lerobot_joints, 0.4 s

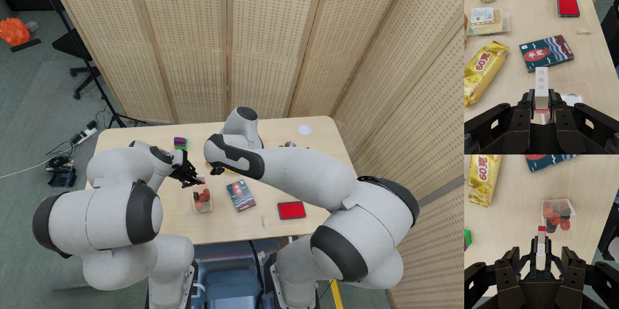R joints 22 -16 15 -144 32 136 55, 350 78 275, -2 36 -93, -100 -8 -1, 53. L joints 0 -15 3 -162 -56 130 88, 344 150 168, 2 -65 -76, -100 -6 2, 17. Camera -154 20 1131, 55 -2 -84, -1 -100 2
{"right_j1.pos": 22.0, "right_j2.pos": -16.5, "right_j3.pos": 15.0, "right_j4.pos": -144.4, "right_j5.pos": 32.2, "right_j6.pos": 136.1, "right_j7.pos": 55.1, "right_grip.pos": 62, "left_j1.pos": -0.2, "left_j2.pos": -14.6, "left_j3.pos": 3.3, "left_j4.pos": -161.7, "left_j5.pos": -56.2, "left_j6.pos": 129.9, "left_j7.pos": 88.1, "left_grip.pos": 20}

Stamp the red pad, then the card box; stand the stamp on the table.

{"right_j1.pos": 22.3, "right_j2.pos": -14.0, "right_j3.pos": 15.3, "right_j4.pos": -143.0, "right_j5.pos": 33.0, "right_j6.pos": 136.9, "right_j7.pos": 55.7, "right_grip.pos": 62, "left_j1.pos": -1.3, "left_j2.pos": -15.9, "left_j3.pos": 3.1, "left_j4.pos": -161.3, "left_j5.pos": -59.1, "left_j6.pos": 128.8, "left_j7.pos": 87.9, "left_grip.pos": 0}
